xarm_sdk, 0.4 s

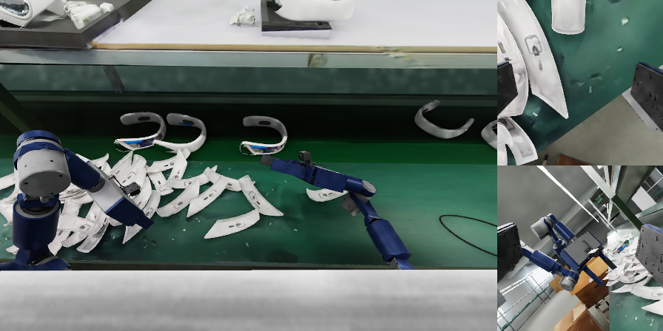R 464 -57 253, 4 94 34, 73 21 -66, 86. L 386 307 126, 10 -8 -99, -65 -76 0, 86. Base. Head 0 51. Camera 116 1 676, 62 0 -78, 0 -100 0
right.set_servo_cartesian([464.3, -56.7, 252.7, -62.5, -42.3, -21.8])
right.set_gripper_position(850)
left.set_servo_cartesian([385.5, 307.1, 125.9, -179.9, -7.4, -40.3])
left.set_gripper_position(850)
base.move(0.0, 0.0, 0.0)
head.move(0.0, 51.5)

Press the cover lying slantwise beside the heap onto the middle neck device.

right.set_servo_cartesian([464.6, -56.7, 252.5, -62.5, -42.3, -21.7])
left.set_servo_cartesian([385.5, 307.4, 125.8, -179.8, -7.3, -40.2])
base.move(17.2, -9.5, 0.0)
head.move(0.0, 51.3)
